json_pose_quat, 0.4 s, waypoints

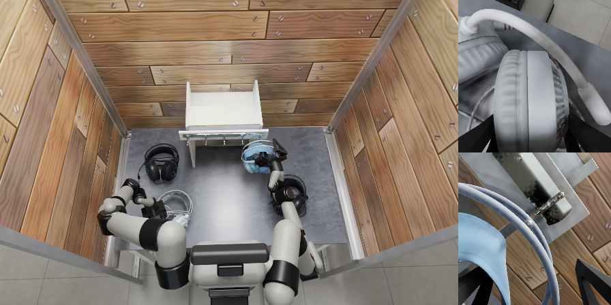R 533 -191 311, 97 22 11, 5 -62 78, 74. L 257 317 69, -42 -18 -89, -42 91 1, 51. Camera -105 16 1394, 48 -2 -88, -2 -100 2
{"right": {"position": [0.533, -0.191, 0.311], "rotation": [0.248, 0.563, 0.356, 0.704], "gripper": 0.074}, "left": {"position": [0.257, 0.317, 0.069], "rotation": [0.230, 0.212, -0.949, 0.045], "gripper": 0.051}}

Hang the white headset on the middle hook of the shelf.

{"right": {"position": [0.517, -0.195, 0.305], "rotation": [0.246, 0.567, 0.359, 0.700]}, "left": {"position": [0.257, 0.314, 0.084], "rotation": [0.226, 0.215, -0.949, 0.047], "gripper": 0.011}}
